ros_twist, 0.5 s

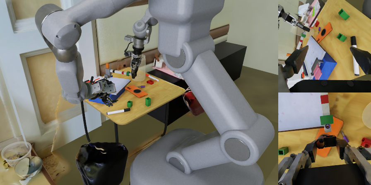R 393 -78 124, 14 6 -99, 40 -92 0, 42. L 268 175 140, 21 -88 -43, -57 24 -78, 88. Camera -568 827 713, 62 -62 -48, -70 -71 0

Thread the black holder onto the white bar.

right_twist: {linear: {x: 0.000, y: 0.001, z: 0.000}, angular: {x: 0.00, y: 0.00, z: 0.00}}
right_gripper: {position: 0.000}
left_twist: {linear: {x: 0.000, y: 0.000, z: 0.000}, angular: {x: 0.00, y: 0.00, z: 0.00}}
left_gripper: {position: 0.088}
